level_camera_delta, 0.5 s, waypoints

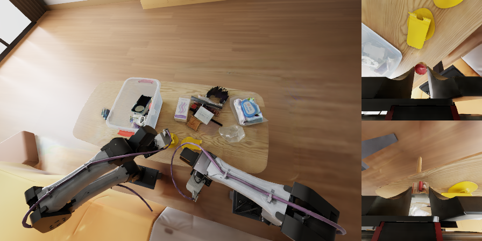R 64 678 52, 5 100 -8, -84 9 54, 44. L -219 632 145, 22 92 32, 42 21 -88, 34. Camera 728, -10 90 42, 99 11 0

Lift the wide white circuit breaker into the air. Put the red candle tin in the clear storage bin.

R461439540473565518456 L501347542500466502466
